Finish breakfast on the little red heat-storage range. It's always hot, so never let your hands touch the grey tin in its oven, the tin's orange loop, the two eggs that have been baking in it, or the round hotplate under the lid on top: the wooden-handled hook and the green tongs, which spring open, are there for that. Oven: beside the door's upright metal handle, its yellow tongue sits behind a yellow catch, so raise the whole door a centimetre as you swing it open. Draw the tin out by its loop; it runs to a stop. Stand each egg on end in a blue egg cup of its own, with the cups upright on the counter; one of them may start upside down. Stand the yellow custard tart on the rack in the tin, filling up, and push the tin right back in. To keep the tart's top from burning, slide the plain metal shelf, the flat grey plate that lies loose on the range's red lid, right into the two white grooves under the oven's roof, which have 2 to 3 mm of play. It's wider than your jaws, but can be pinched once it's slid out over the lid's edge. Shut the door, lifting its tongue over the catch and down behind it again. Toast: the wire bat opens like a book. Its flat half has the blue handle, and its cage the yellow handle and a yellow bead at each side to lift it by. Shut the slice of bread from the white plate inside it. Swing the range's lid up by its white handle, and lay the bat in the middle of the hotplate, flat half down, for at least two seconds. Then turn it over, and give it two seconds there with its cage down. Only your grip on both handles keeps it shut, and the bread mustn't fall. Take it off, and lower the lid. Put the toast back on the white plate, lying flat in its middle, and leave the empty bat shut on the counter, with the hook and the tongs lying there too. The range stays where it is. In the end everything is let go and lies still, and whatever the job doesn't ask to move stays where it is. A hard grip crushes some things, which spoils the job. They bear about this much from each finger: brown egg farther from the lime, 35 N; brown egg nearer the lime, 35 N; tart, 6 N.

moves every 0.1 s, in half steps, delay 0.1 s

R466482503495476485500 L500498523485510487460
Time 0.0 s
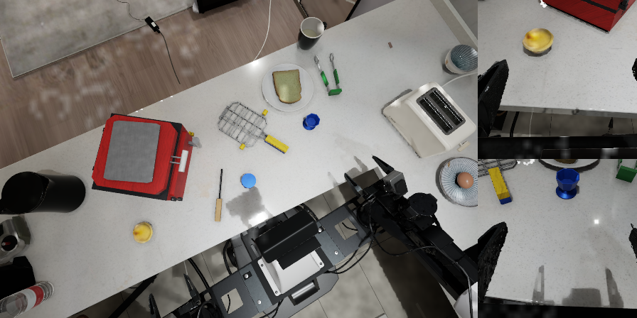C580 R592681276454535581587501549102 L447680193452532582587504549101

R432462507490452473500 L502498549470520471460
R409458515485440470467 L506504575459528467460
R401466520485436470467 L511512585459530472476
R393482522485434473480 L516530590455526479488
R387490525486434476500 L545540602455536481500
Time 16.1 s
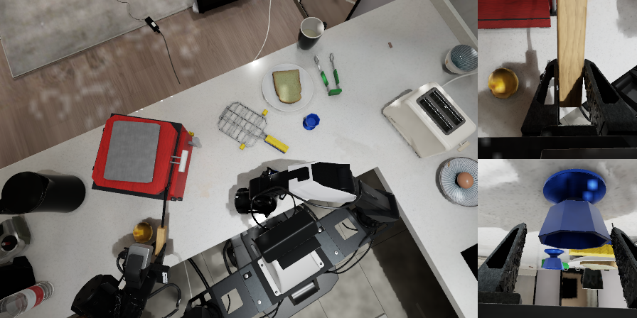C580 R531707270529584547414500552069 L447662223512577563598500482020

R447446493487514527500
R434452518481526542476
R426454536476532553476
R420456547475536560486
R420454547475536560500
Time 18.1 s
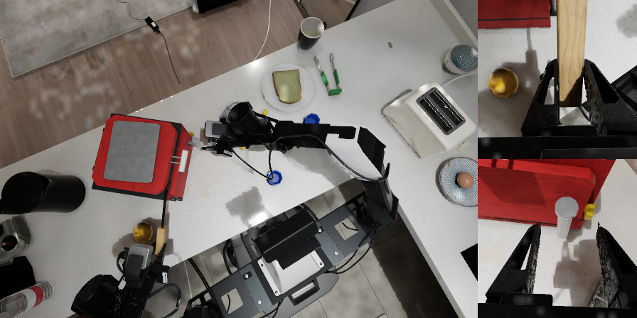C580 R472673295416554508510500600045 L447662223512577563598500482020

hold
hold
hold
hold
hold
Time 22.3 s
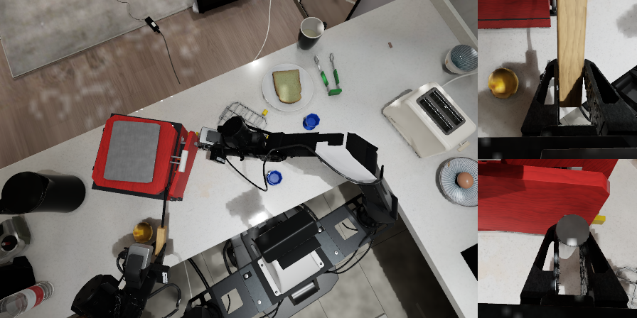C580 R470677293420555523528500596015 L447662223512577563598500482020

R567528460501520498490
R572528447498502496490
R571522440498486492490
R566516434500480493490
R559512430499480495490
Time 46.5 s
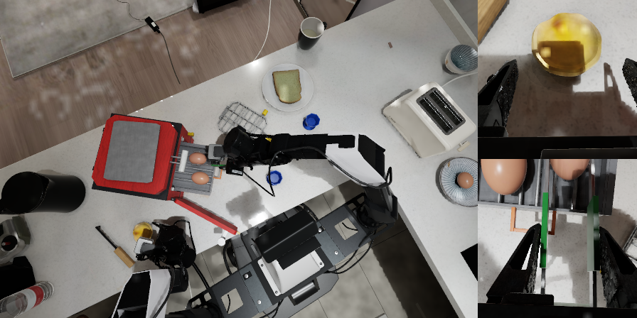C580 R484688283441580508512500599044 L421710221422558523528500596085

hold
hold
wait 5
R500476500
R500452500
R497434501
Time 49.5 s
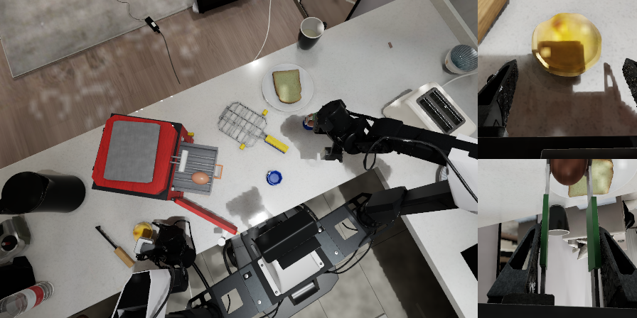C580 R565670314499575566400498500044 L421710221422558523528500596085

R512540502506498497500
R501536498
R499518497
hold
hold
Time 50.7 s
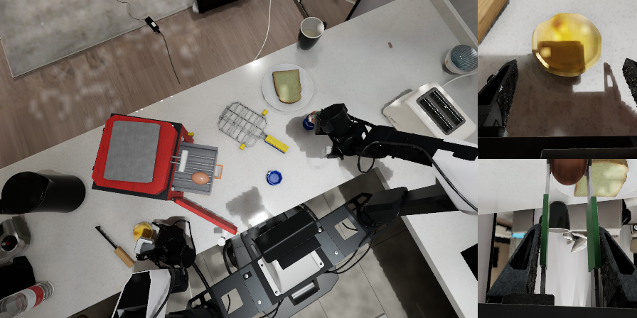C580 R566678317499573568400499500044 L421710221422558523528500596085

R503526499
R503518499
R502510497
R501504498498500499505
R501502498498500499505
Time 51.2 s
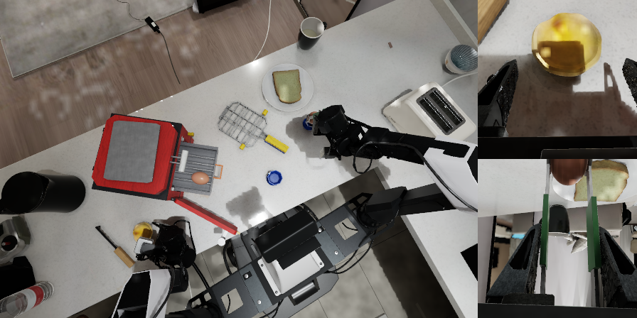C580 R566681317499574567400499499046 L421710221422558523528500596085

hold
R503504499
R501502498
hold
hold
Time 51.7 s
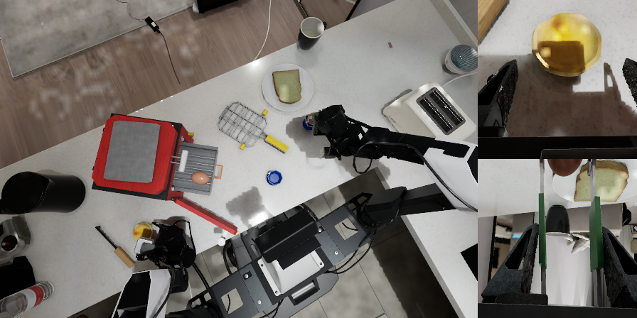C580 R566681317499574567400500500049 L421710221422558523528500596085

hold
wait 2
R500470500
R500438500
R495414504
R494408503503500506500
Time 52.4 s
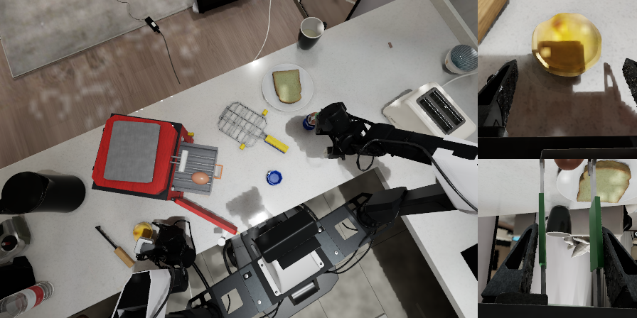C580 R566674316501575566400501500049 L421710221422558523528500596085

R471430486487510523500
R446450469472520537500
R425470455464522544500
R421484445460524546500
R418492434460524546500
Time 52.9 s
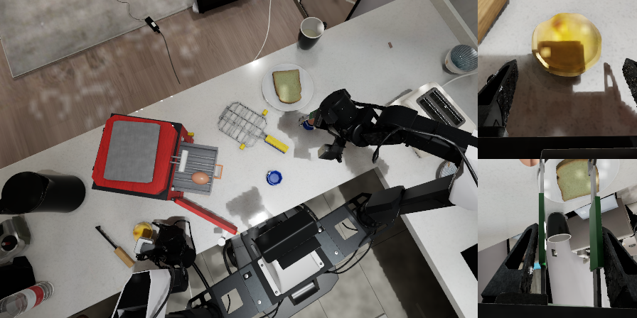C580 R555663308486587547406473522049 L421710221422558523528500596085

R418494430460528546500
R415500424460530546500
R416504422463530545500
R412508420465532545500
R411514417465534542500
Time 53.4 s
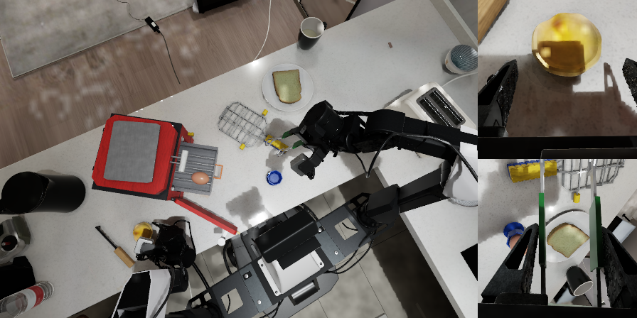C580 R535663290461588526436453561049 L421710221422558523528500596085

R409520418461536540500
R408524420460538537500
R404528427462540534500
R401530432462542531500
R398534441461544528500
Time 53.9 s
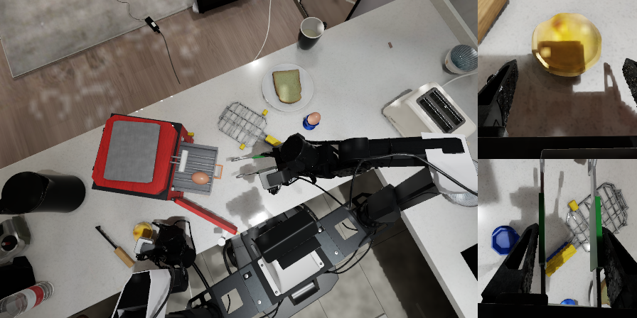C580 R512667274440578517483467593049 L421710221422558523528500596085

R395538449460544526500
R392540459460546521500
R390542467459546520500
R428524482477526512500
R470512492495506504500
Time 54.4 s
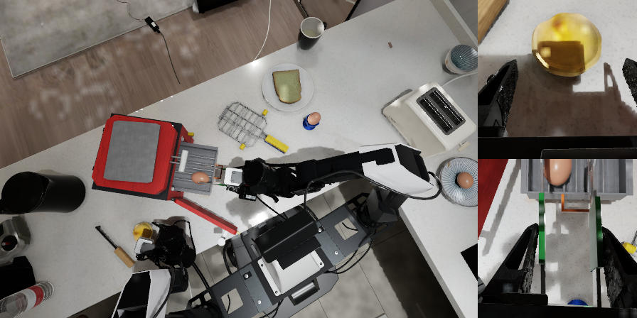C580 R489676265433573516523500597049 L421710221422558523528500596085

R494496499
R497490501
R498492499
R498492499
R498494499
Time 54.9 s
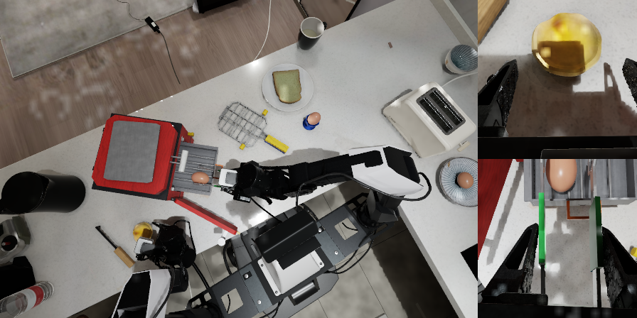C580 R488676265433572516523499597049 L421710221422558523528500596085

hold
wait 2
R496522500500496500500
R493544500502492501500
R497558501501494498500
R502560504
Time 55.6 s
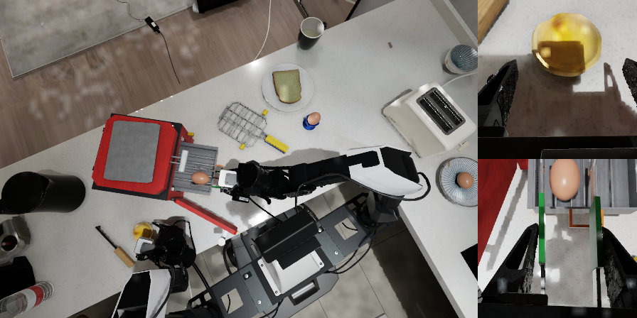C580 R487680265430570515520499598049 L421710221422558523528500596085

R502548501
R502542501
R502528501
R503516502
R501508503499498497494
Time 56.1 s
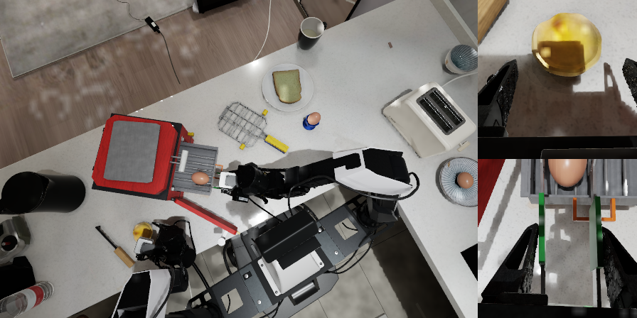C580 R487687265431571515520499598049 L421710221422558523528500596085

R501506503500498500494
R502506504
R501506503
R501504503
hold
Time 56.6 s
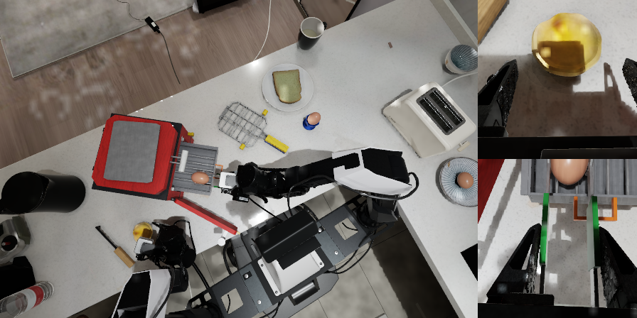C580 R487687265431571514519499598044 L421710221422558523528500596085

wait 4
L481510505500488500500
L462520510500476500500
L461522512499482502500
L470518508499492502500
L475518504
L475518504
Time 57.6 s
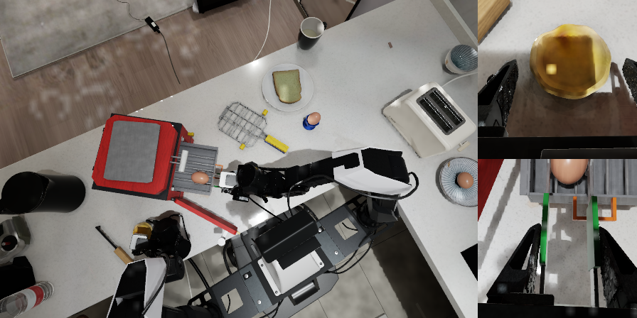C580 R487687265431571514519499598044 L414714223420558515518500598085

L483512502500500500481
L493504500500500500481
L497500501500500500488
hold
hold
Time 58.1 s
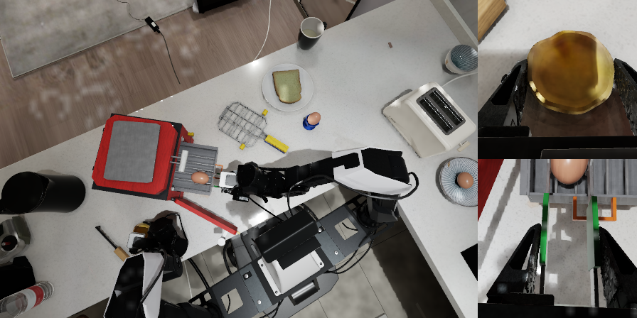C580 R487687265431571514519499598044 L412715223420558515518500598067

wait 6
R500476500 L502476501
R500454500 L502452501
R497434501 L510416503504506500500
R494422499 L519398504506512501500
R506422501490510501500 L533380503506520501500
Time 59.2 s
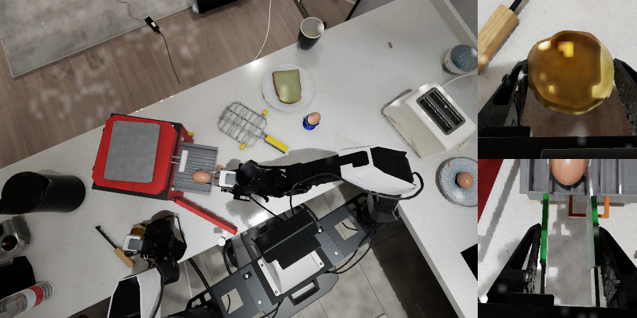C580 R488681266433573514519498598044 L414704222421559516522502598067

R520428505480520498500 L542372503506524501500
R540436511469536494500 L545372505506524501500
R552444514460546489500 L547378506506524501500
R554454515457548487500 L550390510507524500500
R552462514457550487500 L551398511507524500500
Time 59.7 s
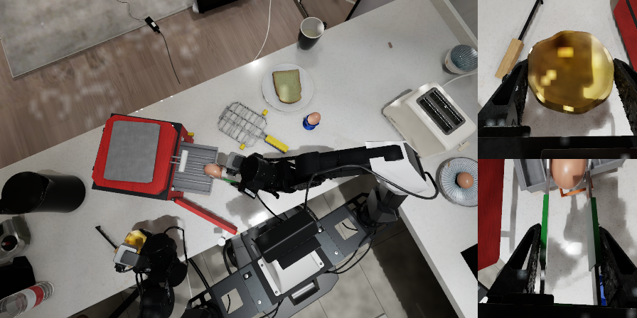C580 R499670268446583511551521583044 L424676221425559531540503592067

R551472515457550487500 L551410515505522499500
R550476513457550487500 L552420518504520498500
R549482514457550487500 L552432523503520499500
R548488513456550489500 L552442525500520500500
R548494513457550487500 L557452530500518500500
